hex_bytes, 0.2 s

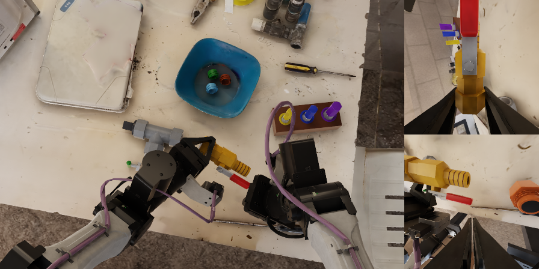R 90 883 82, -47 88 7, 82 46 -33, 2. L 6 891 192, 62 49 62, -38 87 -32, 40. Camera 990, 0 97 24, 100 0 0

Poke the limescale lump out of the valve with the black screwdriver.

82688A74B7C47EC9BCFC97FC7E28048018117FFFFF
